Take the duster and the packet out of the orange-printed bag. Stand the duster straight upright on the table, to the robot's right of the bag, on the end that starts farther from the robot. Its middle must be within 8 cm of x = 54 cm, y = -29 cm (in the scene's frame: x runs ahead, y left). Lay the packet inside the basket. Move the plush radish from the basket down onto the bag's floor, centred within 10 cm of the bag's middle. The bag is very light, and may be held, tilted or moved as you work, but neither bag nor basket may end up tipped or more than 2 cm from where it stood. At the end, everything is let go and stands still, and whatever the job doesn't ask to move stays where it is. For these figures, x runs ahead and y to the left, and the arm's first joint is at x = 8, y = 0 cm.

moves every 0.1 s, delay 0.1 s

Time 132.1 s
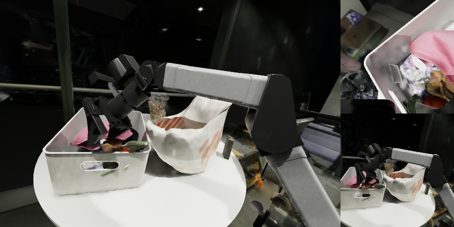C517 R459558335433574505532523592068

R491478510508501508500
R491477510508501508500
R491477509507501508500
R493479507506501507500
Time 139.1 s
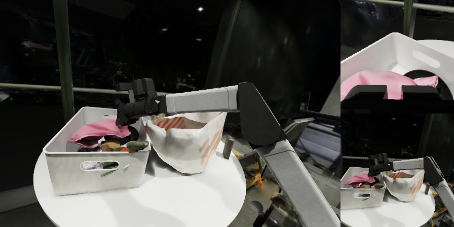C517 R455562378423542548553500585000

R501497498
R501497499
R500496500
R499496500
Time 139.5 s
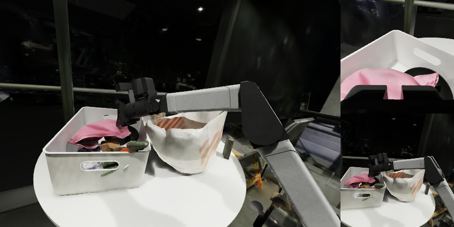C517 R456563377424544547553500585000

R498496501
R498495501
R498495501
R498495501
R498496501
R498495501
R500486501502500503500
R501477501503500504500
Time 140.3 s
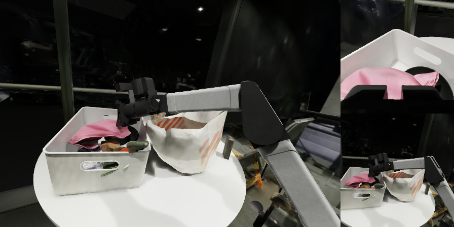C517 R456563377424545547552500585000

R499468504504500506500
R497462508505501508500
R493465516505502508500
R487467522506502509500
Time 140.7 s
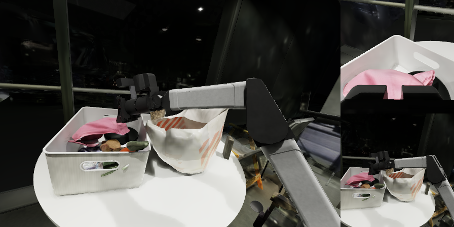C517 R456557377422542547552500585000

R484476529506503508500
R483497534504503506500
R485532533499503499500
R487558529496503494500
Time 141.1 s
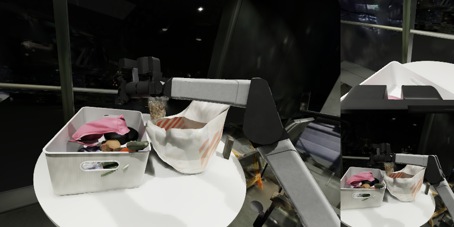C517 R451540383418527551553500585000

R491568520494502491500
R495563513494502490500
R497550508495501492500
R498539507497501495500
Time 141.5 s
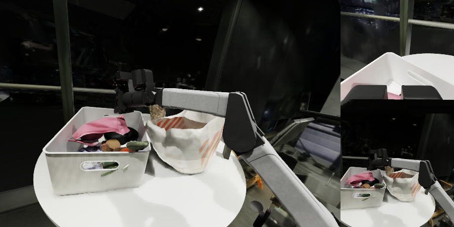C517 R449553388421534551555500584000

R500535505497501496500
R501536504497501496500
R504538500496501494500
R508539497496501493500
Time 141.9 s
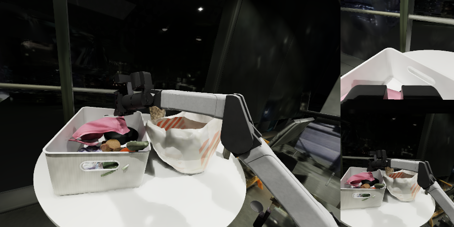C517 R449557387422537551555500584000

R510532494496500494500
R513525491496500494500
R514521490496500494500
R514521489496500493500
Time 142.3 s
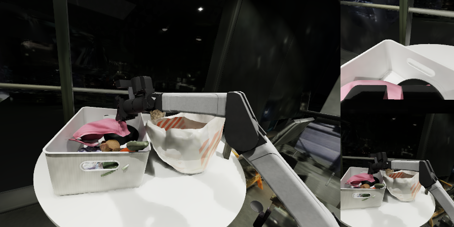C517 R452561386423540550555500584000

R510520492497500495500
R506517495497500496500
R503515497498500497500
R501513498
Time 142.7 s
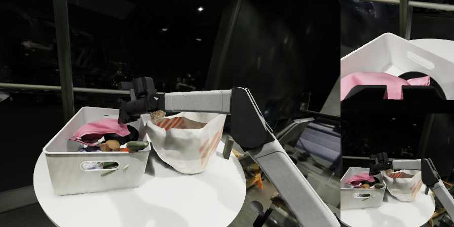C517 R455562384425544549555500584000

R501513499
R501513498
R501513498
R501513499
R501511499
R501511499
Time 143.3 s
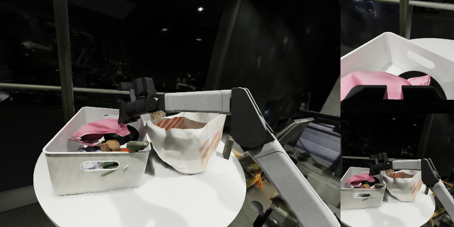C517 R455563384425544549555500584000

R501510499
R500510499
R501509499
R501509499
R501509499
R501508499
R501508499
R501508499
R501508499
R501508499
R501508499
R501508499
R501507499
R501507499
R501507499
R501507499
R501507499
R501507499
R501506499
R501506499
R501506499
R501506499
R501506499
R501506499
R501506499
R501505499
R501505499
R501505500
R501505500
R501505499
R505508494497500496500
R509512489495500493500
R512514484494499491500
R515515480493499489500
R519515476492498487500
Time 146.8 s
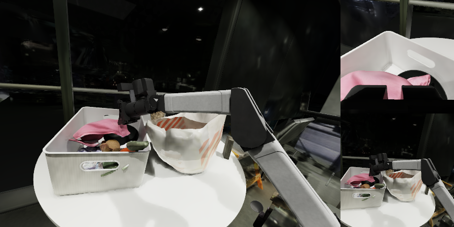C517 R455564384425545549555500584000

R522514473491498486500
R522509474492498487500
R519501475494498490500
R515493482496499494500
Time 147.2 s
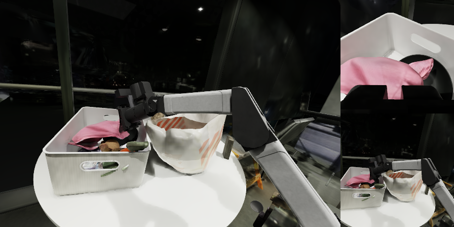C517 R459571378430556544554500584000

R511487490498500497500
R507480497
R503475502502500503500
R495465507505500507500
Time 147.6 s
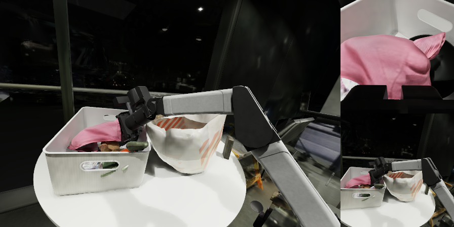C517 R465580372438568538553500585000

R485449513509500513500
R483446516509501515500
R483446516509501514500
R483447515509501514500
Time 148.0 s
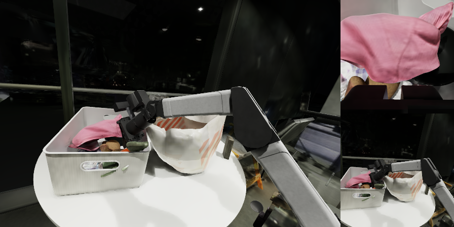C517 R467582370441572536552500585000

R483450513509500513500
R487461510507500511500
R491474507505500508500
R495490504503500504500
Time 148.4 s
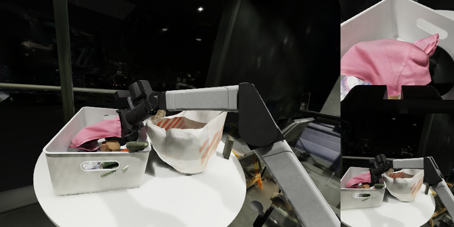C517 R463571373434563541552500585000

R499503501
R502510500
R503511499498500498500
R502511499
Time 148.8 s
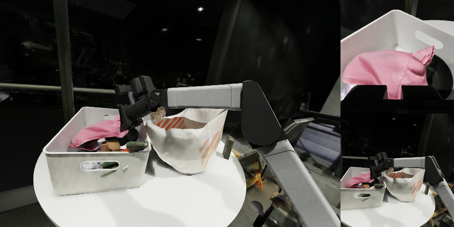C517 R461567374431559542552500585000

R503511499
R502511499
R502510499
R502510499
R502510499
R502510499
R506501496498500497500
R509493494497500495500
R513479490497500494514
R516464487497499494506
R521447480502496491513
R527437472505494488505
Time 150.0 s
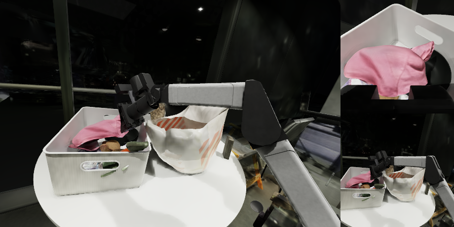C517 R464565372434564540552500585008

R535435462513487480525
R539435453520482475513
R542444445523477470523
R545455443523476467512
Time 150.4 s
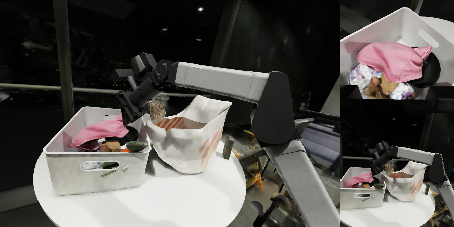C517 R471551363440570538540485590036

R548465447522476466509
R551470453522477466500
R550478457519479470500
R549485459516481473500
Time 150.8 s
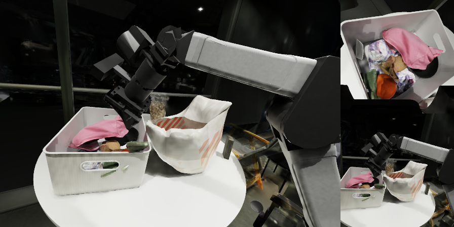C517 R479543344451578538507460592046

R542497467512485478500
R533504475510488483500
R522509490508493488500
R513509500506496492500
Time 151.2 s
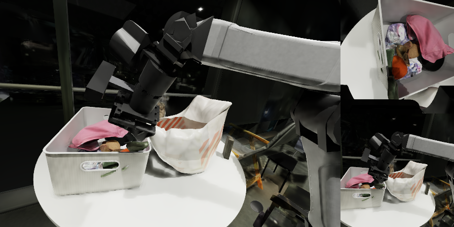C517 R489546333462585537483454587046

R506499505506498498500
R502492505505499501500
R500487504505499502500
R498483504505500504500
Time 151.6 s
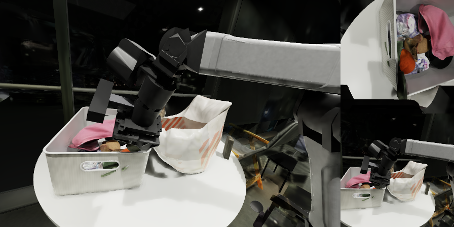C517 R492552332467587536477455587046

R498483503505500504500
R498483503505500504500
R499484503505500504500
R499486503504500503500
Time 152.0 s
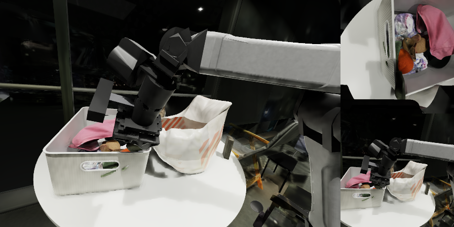C517 R492551333467586538478453586046

R499490501502500502500
R499496500
R498499499
R498500498
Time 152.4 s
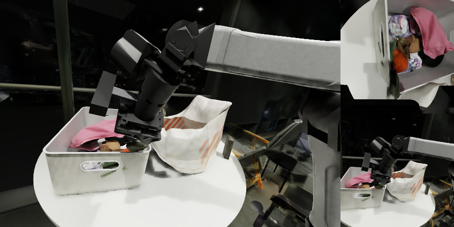C517 R492547334465584541479450584046

R499501498
R500503498
R501504498
R501504499
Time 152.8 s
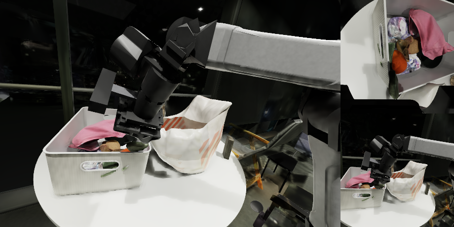C517 R492546333464584541480450584046

R501504499
R501504499
R501504499
R495512503500499500500
R489520508
R485530512500499500493
R483541515499500500493
R486546514499500498494
R490545514498500497500
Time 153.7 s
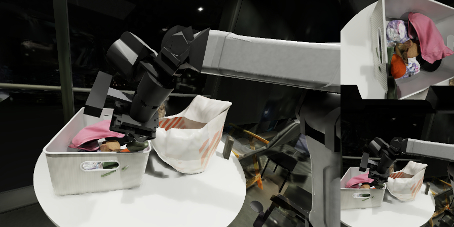C517 R488550335462583541479449583037

R493532511498500498461
R494522507498500500465
R495516505498500500479
R496516504498499500490
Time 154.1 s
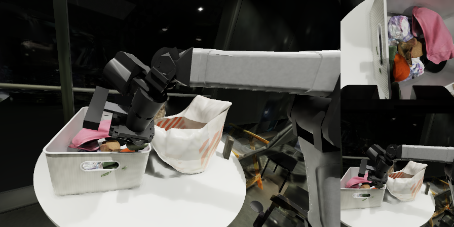C517 R488556337464584542479449584010

R496516504498499500491
R496516504498500500491
R497515503
R498514502
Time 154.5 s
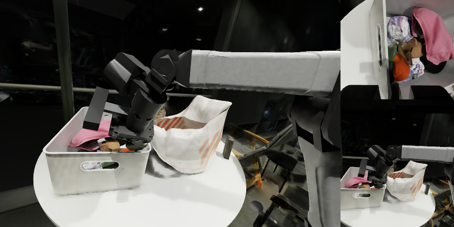C517 R487556338463583542479449583009

R499513500
R501512499498499497492
R502511498498499497492
R503511497498499497492
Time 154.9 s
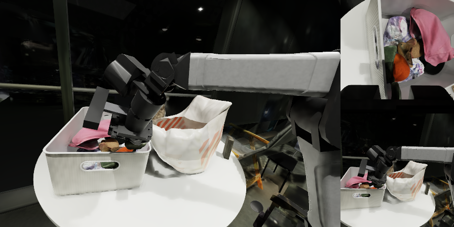C517 R486557339462582543481448583009

R504510496498500497492
R504509496498500497492
R504507496498500497492
R503507497498500497492
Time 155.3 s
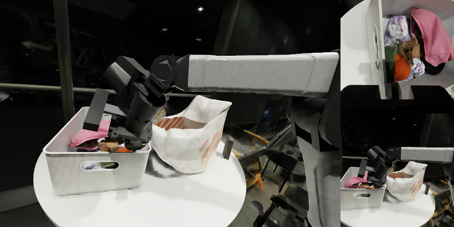C517 R486558339462582542480448583009

R503507496498500497492
R503507496498500497492
R503506497498500497492
R503505497498500497492
R503503497
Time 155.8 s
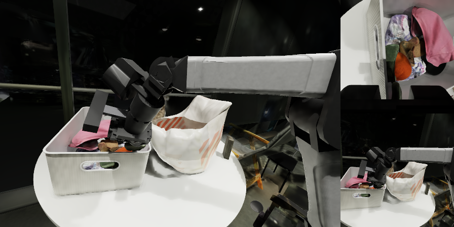C517 R486559339462582542480448583009

R503502497
R504502497
R504502497
R504502497
R504501497
R504501497
R504501497
R503501497
R503501497
R505494499498499497492
R506487501498499496492
R506477501498500496492
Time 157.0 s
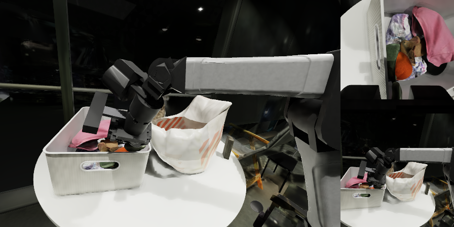C517 R486559339463583542479449583009

R506468501498500497492
R507458502499501501492
R509448503500503505492
R513438508502508513492
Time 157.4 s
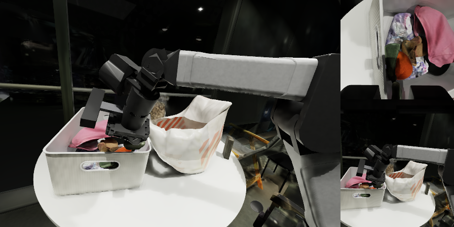C517 R485557339467586538477454586009

R514430514504512520492
R520425518504517525492
R524412520505520530492
R528404522506523533492
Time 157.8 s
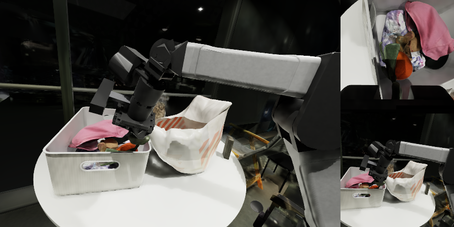C517 R488552343466586538488456589009

R530403523506525534492
R537412524505527531492
R543421523504529527492
R553429524503531521492
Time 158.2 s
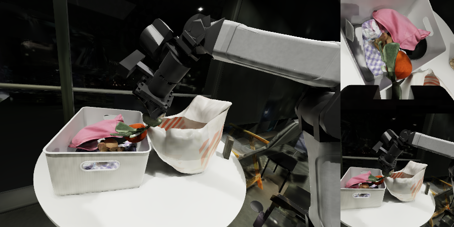C517 R495537350457578545517458589009

R562432524502533517492
R569434522502534514492
R574436519502534511492
R569438513504531510492
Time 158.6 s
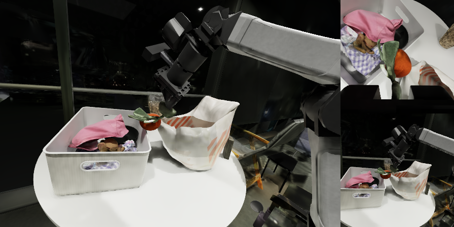C517 R507530359463577552546467582009

R563440509505527509492
R553446506506522508492
R546452505507519507492
R534460502508514505492
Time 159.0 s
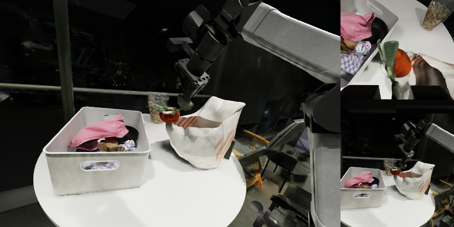C517 R520521364472578556565472571009

R525466499508510503492
R519468497508507503492
R517468498509506503492
R516469499510505503492
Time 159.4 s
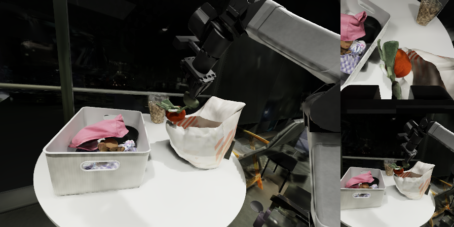C517 R524520365475578557569474567009

R516469499510505503492
R515470500509505503492
R513472499508504504492
R511476498506502504492
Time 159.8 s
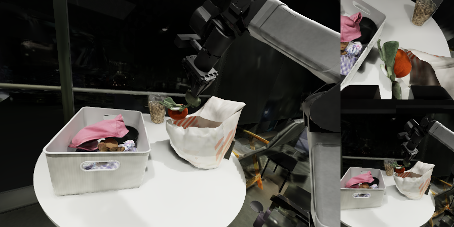C517 R525517366477576561571471564009

R508486497504501502492
R502495498
R498503500
R496507502
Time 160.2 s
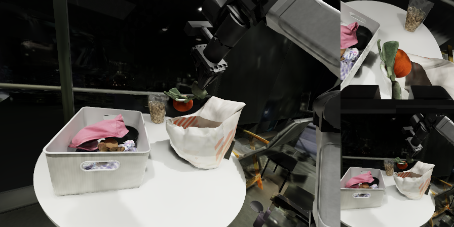C517 R529510365475571566574470560009

R496508501
R496508501
R496507501
R496506501
R496505501
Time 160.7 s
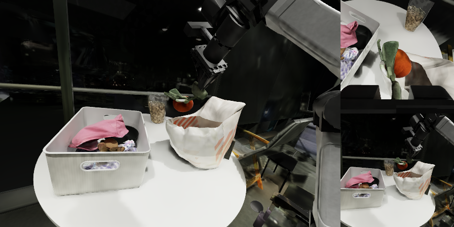C517 R529511365476571566574470560009

R496505501
R496505501
R496505501
R496504501
R497502501
R497500501
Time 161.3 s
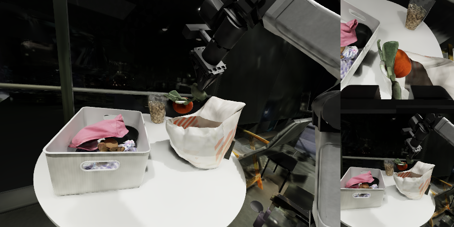C517 R529512365477572565573469561009

R498499501
R498498500
R498498500
R502498509502499502492
R505497517504498502492
R512498522503498502492
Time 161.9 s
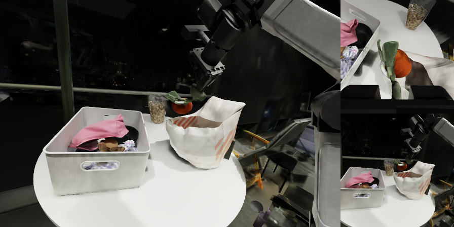C517 R528513366477573565573469561009

R520493524504498502492
R524488523504498503492
R524487518503497503492
R522488512500495504492
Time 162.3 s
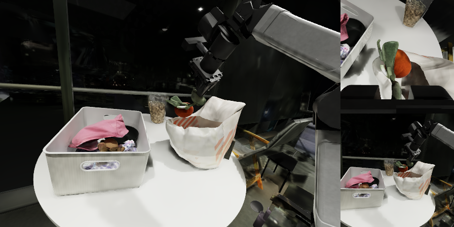C517 R532518374479574564573468561009

R522491508498494504492
R521495505495494503492
R520499502494494503492
R517501500494495502492
